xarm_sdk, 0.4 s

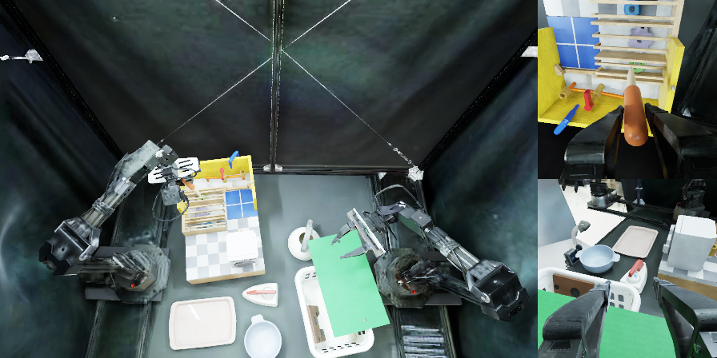R 35 -194 268, -48 84 -24, 87 50 1, 40. L 235 274 297, 2 -16 -99, -21 96 -16, 20. Camera -218 11 1244, 44 0 -90, 2 -100 0
right.set_servo_cartesian([34.8, -194.3, 268.3, 176.8, -75.8, 123.1])
right.set_gripper_position(561)
left.set_servo_cartesian([234.6, 274.3, 297.0, -170.8, -0.6, -167.6])
left.set_gripper_position(275)

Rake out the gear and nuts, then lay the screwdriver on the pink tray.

right.set_servo_cartesian([34.9, -194.2, 268.4, 176.7, -75.8, 123.3])
right.set_gripper_position(559)
left.set_servo_cartesian([249.7, 291.0, 290.5, -175.6, -0.4, -171.5])
left.set_gripper_position(0)
